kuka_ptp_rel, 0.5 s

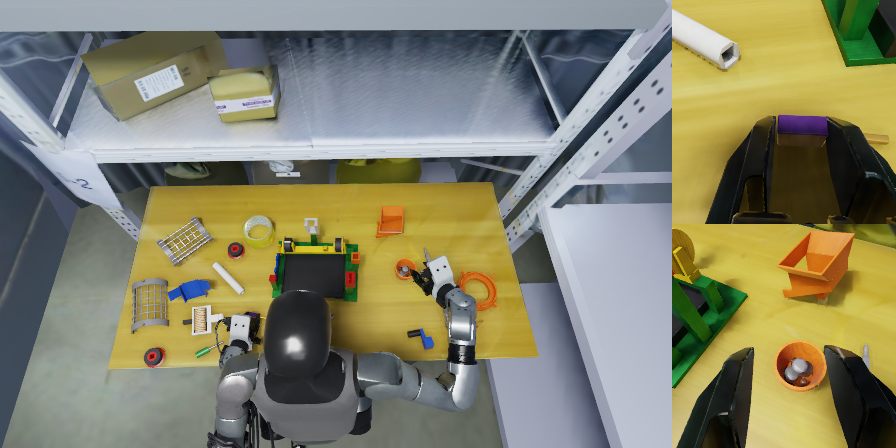R joints 4 -60 -38 -17 47 46 46, 276 -281 176, 76 40 -51, 45 -89 -3, 38. L joints 33 11 7 -34 -9 15 -18, 185 182 18, 86 -16 -48, -17 -98 1, 27. Camera -82 -38 1116, 46 -2 -89, 0 -100 2

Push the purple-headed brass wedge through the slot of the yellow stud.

R: GRIP(37.7)
L: PTP_REL {A1 1.96, A2 1.32, A3 2.43, A4 -12.08, A5 -3.18, A6 11.23, A7 1.02}
L: GRIP(0.0)
